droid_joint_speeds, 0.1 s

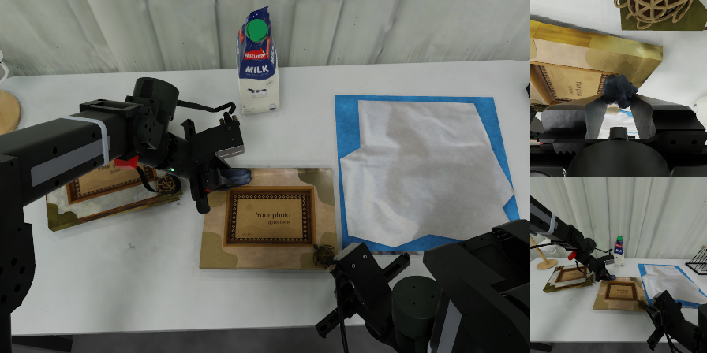R joints 19 134 21 84 -16 -9, 324 -92 39, 68 55 -48, -62 78 0, 0. L joints -10 140 96 -32 33 61, 466 79 54, 10 -60 -79, 97 25 -7, 26. Camera 152 -5 702, 44 3 -90, 3 -100 -2

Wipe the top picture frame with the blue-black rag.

[0.02, -0.01, 0.01, -0.08, 0.02, 0.00, 1.00, 0.00, 0.02, -0.04, 0.01, 0.01, 0.02, 1.00]
